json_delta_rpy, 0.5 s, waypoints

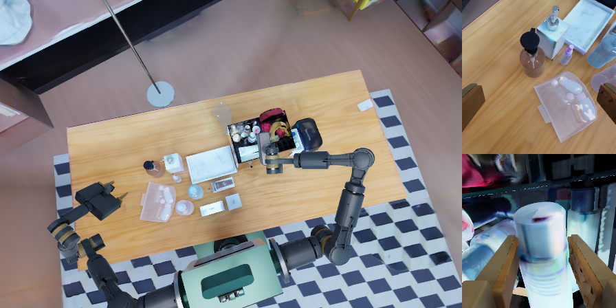R 475 -307 230, 28 -5 -96, -94 17 -29, 27. L 472 353 341, 36 -53 -77, -82 -57 0, 72. Camera 227 -75 1475, 21 -7 -98, -31 -95 0

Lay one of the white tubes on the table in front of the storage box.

{"right": {"position": {"x": -96.7, "y": -10.6, "z": 67.9}, "rotation": {"roll": 0.3, "pitch": -0.1, "yaw": 0.1}, "grip": 0.22}, "left": {"position": {"x": 0.5, "y": 2.4, "z": 0.6}, "rotation": {"roll": -0.1, "pitch": -0.2, "yaw": 0.3}}}
